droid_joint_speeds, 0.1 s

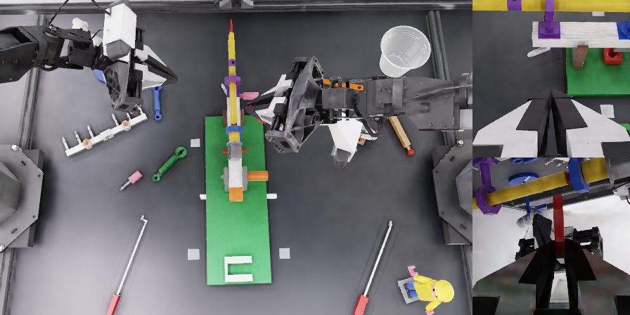R joints -16 -4 40 -24 0 -147, 116 -28 176, 21 79 -58, -93 35 14, 5. L joints 46 -1 47 -91 35 120, 192 118 124, 2 -82 -58, -100 -3 1, 0. Camera -156 -7 800, 29 1 -96, -1 -100 -1

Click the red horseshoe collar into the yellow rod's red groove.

[-0.09, 0.35, -0.13, -0.33, -0.78, -0.06, 1.00, 0.00, 0.00, 0.00, 0.00, 0.00, 0.00, 1.00]
